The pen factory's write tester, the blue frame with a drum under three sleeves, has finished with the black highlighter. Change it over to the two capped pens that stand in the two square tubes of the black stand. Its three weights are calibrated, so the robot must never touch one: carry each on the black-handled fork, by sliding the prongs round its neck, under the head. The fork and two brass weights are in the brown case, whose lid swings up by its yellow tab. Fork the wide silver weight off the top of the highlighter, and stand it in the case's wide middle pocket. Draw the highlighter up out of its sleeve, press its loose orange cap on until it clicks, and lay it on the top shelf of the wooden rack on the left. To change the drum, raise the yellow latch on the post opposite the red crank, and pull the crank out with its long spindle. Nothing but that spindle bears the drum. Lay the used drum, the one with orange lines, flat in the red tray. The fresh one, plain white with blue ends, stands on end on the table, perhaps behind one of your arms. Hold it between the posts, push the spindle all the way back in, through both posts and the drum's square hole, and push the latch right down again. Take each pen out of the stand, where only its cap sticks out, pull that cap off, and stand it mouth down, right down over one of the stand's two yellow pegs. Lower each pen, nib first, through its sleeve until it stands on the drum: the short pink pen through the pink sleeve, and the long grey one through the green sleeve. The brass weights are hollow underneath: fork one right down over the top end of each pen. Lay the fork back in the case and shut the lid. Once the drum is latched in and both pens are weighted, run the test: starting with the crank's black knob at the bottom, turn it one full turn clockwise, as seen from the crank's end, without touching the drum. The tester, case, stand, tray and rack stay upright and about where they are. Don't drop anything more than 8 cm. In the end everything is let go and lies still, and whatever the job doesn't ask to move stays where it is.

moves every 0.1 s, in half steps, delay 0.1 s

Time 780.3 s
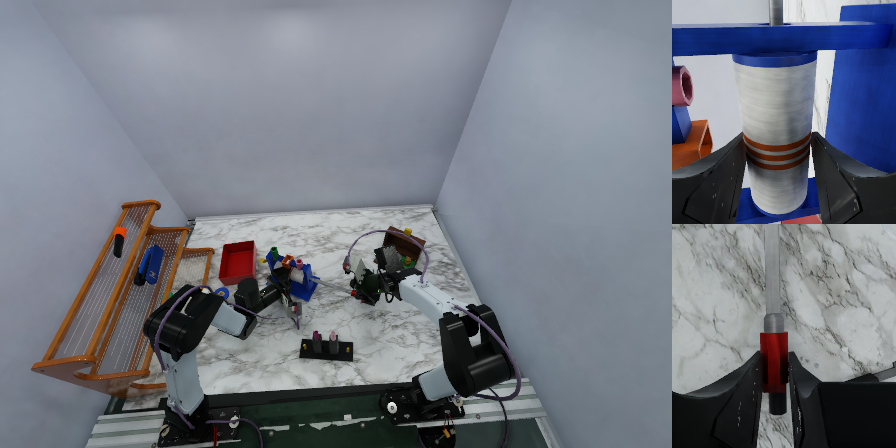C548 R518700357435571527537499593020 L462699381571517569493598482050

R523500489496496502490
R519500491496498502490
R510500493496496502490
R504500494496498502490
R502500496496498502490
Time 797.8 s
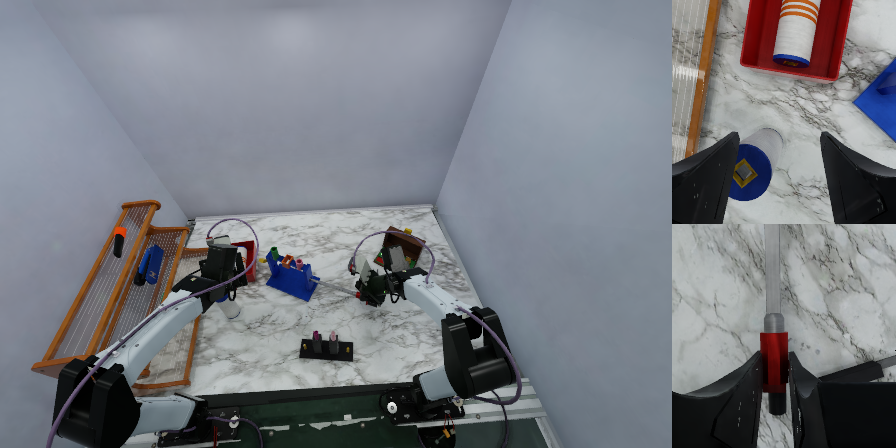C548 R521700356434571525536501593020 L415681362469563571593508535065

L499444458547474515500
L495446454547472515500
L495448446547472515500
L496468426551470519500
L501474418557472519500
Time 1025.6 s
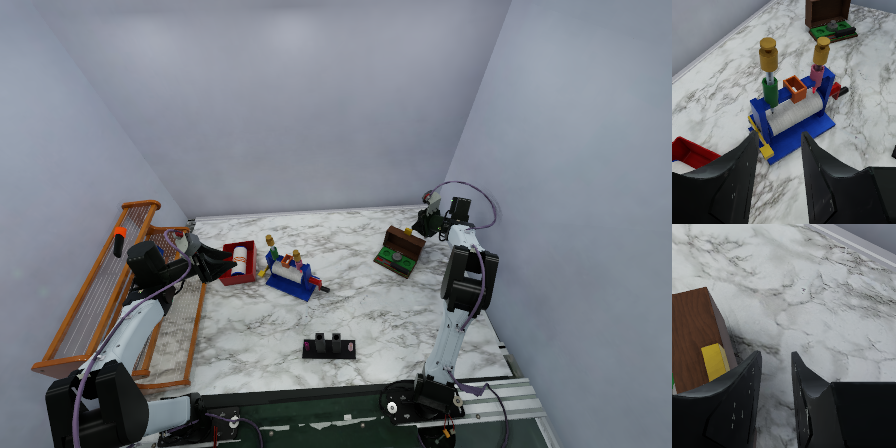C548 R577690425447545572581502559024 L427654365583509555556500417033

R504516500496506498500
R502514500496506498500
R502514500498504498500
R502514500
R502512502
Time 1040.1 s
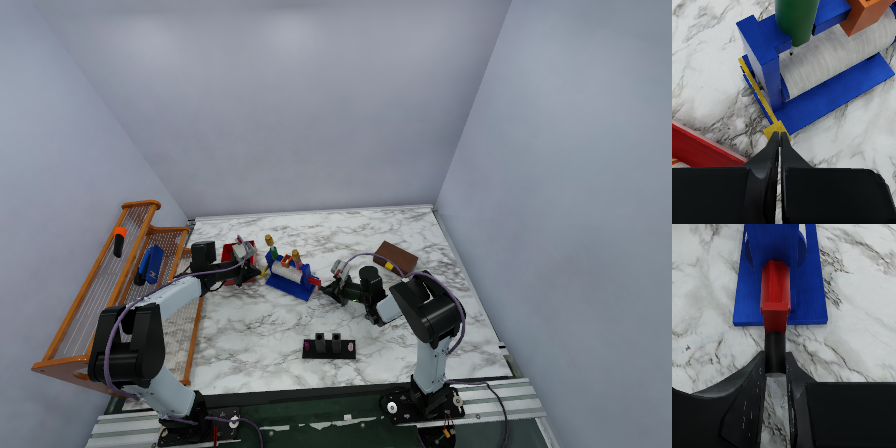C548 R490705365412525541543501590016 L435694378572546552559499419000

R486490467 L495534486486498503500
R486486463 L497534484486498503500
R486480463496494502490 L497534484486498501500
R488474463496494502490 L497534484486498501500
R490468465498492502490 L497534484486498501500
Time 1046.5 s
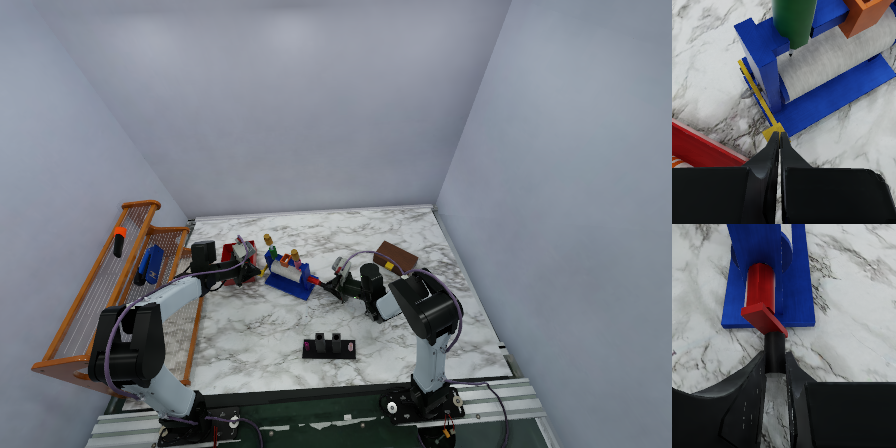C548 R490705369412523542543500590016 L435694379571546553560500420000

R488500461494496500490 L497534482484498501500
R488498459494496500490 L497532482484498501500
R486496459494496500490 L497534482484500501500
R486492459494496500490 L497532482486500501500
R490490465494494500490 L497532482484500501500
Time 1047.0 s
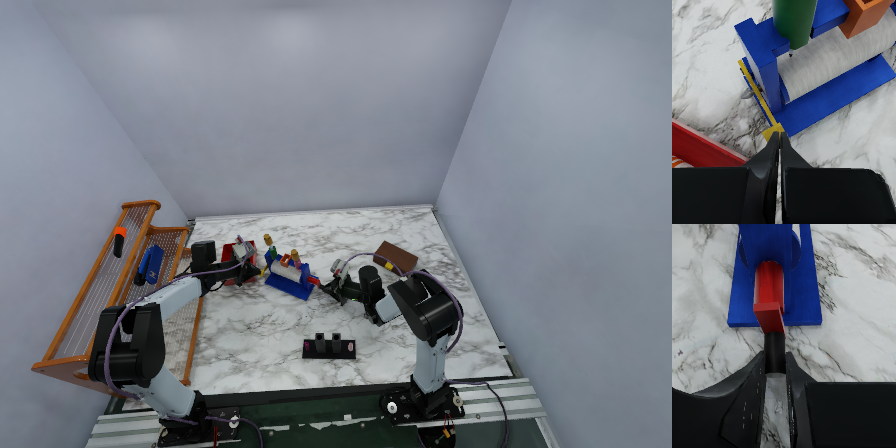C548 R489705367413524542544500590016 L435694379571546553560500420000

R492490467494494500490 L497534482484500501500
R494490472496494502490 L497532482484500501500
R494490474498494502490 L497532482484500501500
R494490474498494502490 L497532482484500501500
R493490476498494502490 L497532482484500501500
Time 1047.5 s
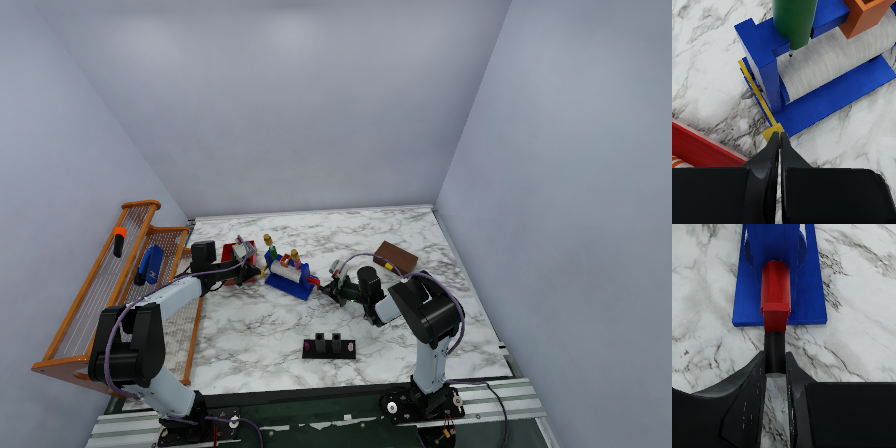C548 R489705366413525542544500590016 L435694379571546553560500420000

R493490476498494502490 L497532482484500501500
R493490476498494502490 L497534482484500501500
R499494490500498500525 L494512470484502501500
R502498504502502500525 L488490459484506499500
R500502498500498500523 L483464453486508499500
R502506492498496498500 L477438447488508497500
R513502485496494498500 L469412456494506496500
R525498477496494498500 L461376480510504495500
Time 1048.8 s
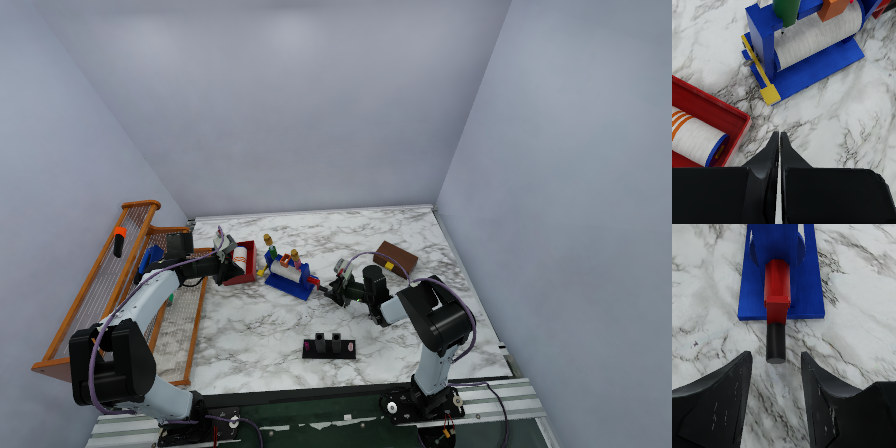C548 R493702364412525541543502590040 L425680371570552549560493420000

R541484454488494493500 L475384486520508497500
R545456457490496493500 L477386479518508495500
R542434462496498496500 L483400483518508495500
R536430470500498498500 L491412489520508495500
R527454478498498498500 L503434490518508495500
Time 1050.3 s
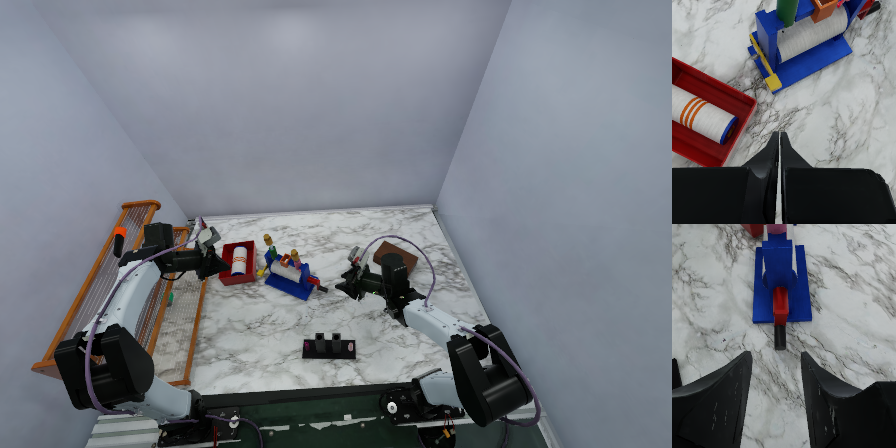C548 R502680359413524543545501590040 L419669367571552547559492420000

R509488487 L502434508524504497500
R509494488 L502434508524504497500
R509496490 L502438508522504497500
R509496490 L500452506518504497500
R506494492 L498476506510502499500
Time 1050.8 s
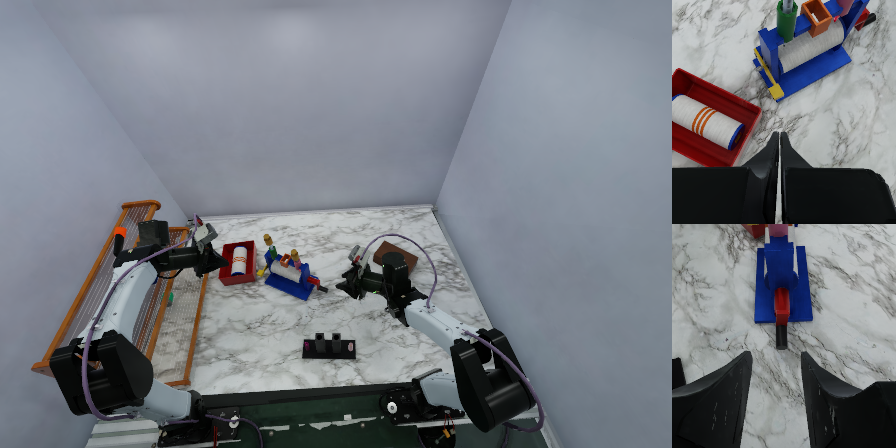C548 R503679359413525543544502590040 L420661368572547550558498419000

R507494490 L498498504
R506494492 L496502506
R506494492 L496502506
R506494492 L496504506
R506494492 L496502506
R506494492 L496502506
R506494492 L496502506
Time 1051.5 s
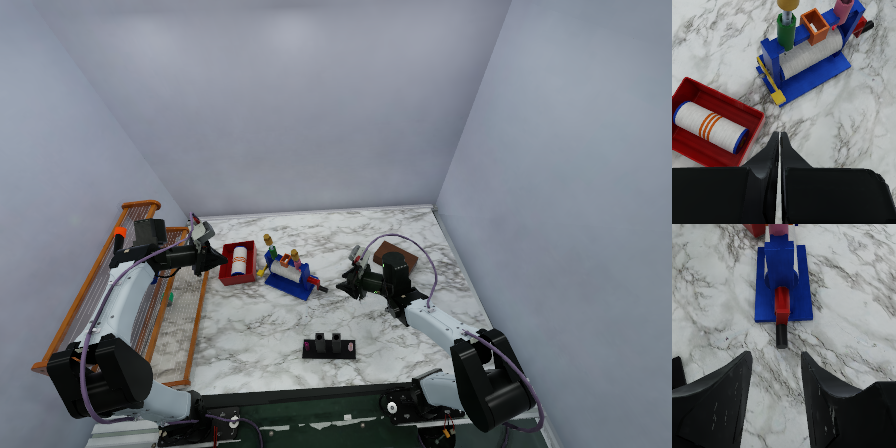C548 R503679359413525542544502590040 L420661368573546551558499418000

R502494494 L496502506
R500496496 L496502506
L496502504
L498504504
L498504504
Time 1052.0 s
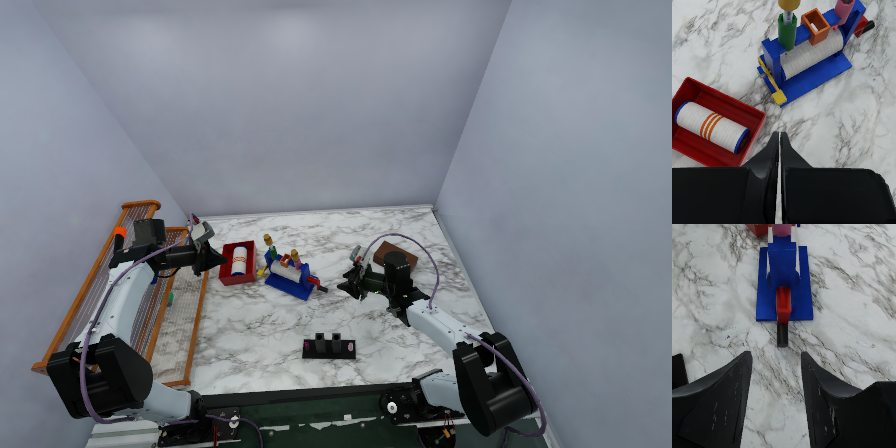C548 R504678358412525541543501590040 L420660368573546551558499418000

L500504504
L500504502
L500504502
L500504502
L500504502
L500504502
L500504502
L500504502
L500504502498500500540
L500504502498500500540
L500504502498500500534
L500506502
L500506502
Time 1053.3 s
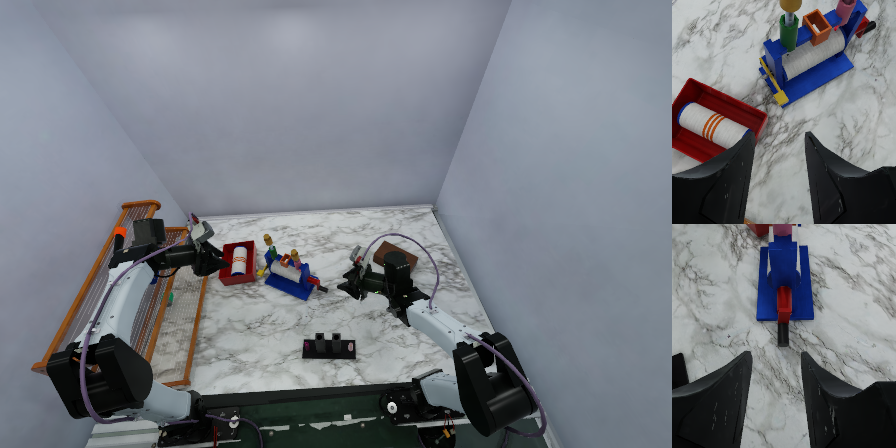C548 R504678358412525541543501590040 L419660368573546551558500418039

L500506502
L500506502
L500506500
L500504500
L500504500
L500504500
hold
L500504500
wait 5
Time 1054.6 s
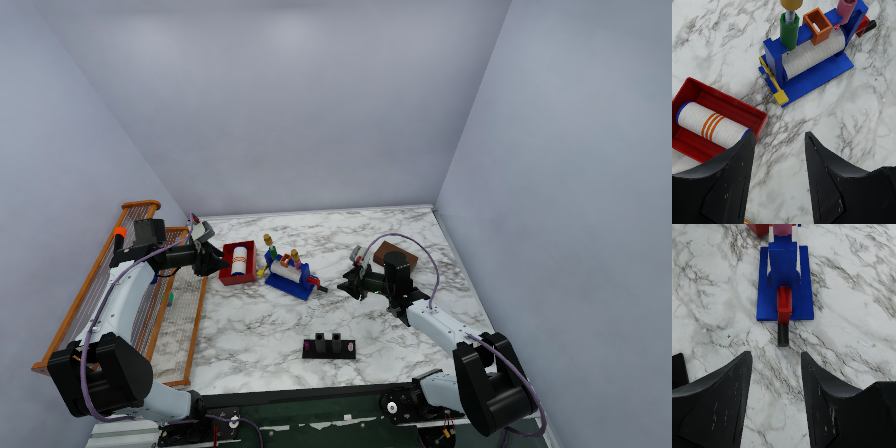C548 R504678358412525541543501590040 L419661368573546551558499418039

hold
hold
hold
hold
hold
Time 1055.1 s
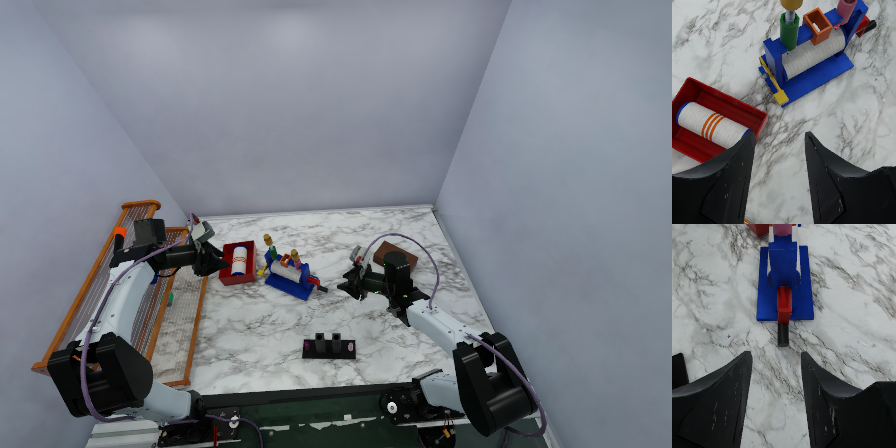C548 R504678358412525541543501590040 L419661368573546551558499418039

hold
hold
hold
hold
hold
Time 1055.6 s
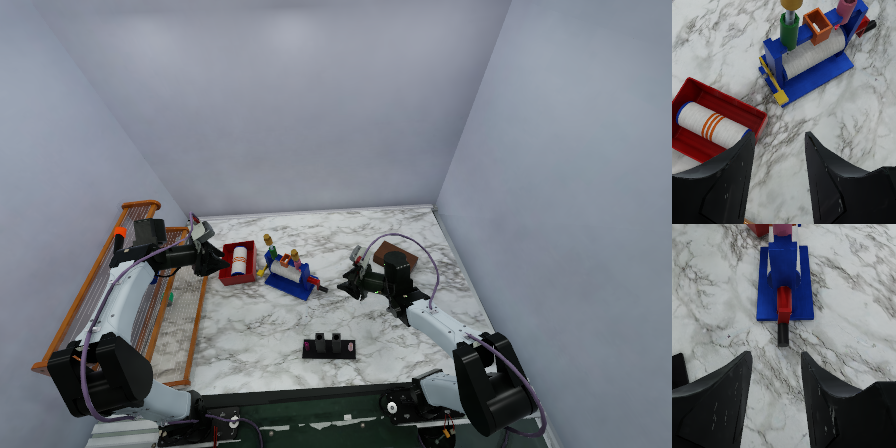C548 R504678358412525541543501590040 L419661368573546551558499418039

done
